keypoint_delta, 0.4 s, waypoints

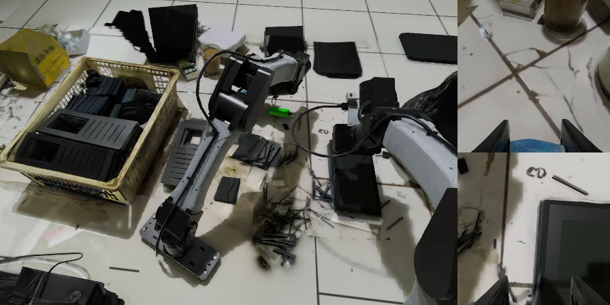R 291 597 445, 3 88 48, 100 0 -5, 46. L 51 656 713, -64 57 52, 65 3 76, 37. Camera 717, 0 82 58, 100 0 0

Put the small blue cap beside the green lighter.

R500500500495500500504500500 L547498467533504513529507538
